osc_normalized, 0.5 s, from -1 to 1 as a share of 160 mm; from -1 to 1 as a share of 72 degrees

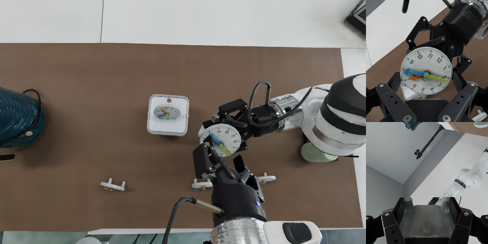R 489 -59 342, -30 95 2, -74 -22 -64, 69. L 463 -85 381, 68 -4 -74, -47 -80 -38, 87. Camera 467 7 765, 14 -1 -99, 0 -100 1

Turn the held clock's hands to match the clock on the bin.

[0.000, 0.000, 0.000, 0.000, 0.000, 0.000, -0.10, 0.002, 0.001, 0.001, -0.257, 0.018, 0.284, -0.68]
